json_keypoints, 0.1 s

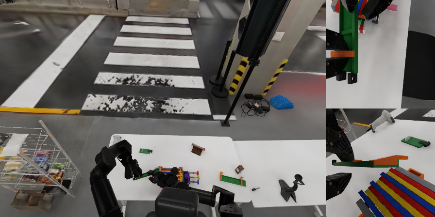R 403 127 138, 43 60 -68, -62 -35 -70, 34. L 429 209 100, -15 -35 -93, -17 93 -33, 12. Camera -95 78 1398, 69 -4 -72, -2 -100 3
{"right": {"points": [351.7, 55.7, 219.0, 419.8, 136.9, 156.7, 386.8, 118.1, 119.0]}, "left": {"points": [446.3, 250.8, 210.6, 426.2, 223.5, 94.4, 431.5, 193.9, 104.7]}}

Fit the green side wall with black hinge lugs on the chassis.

{"right": {"points": [354.6, 60.0, 214.0, 421.9, 141.1, 151.1, 390.0, 122.8, 114.7]}, "left": {"points": [446.0, 250.7, 210.7, 426.9, 218.0, 96.4, 430.3, 199.4, 102.9]}}
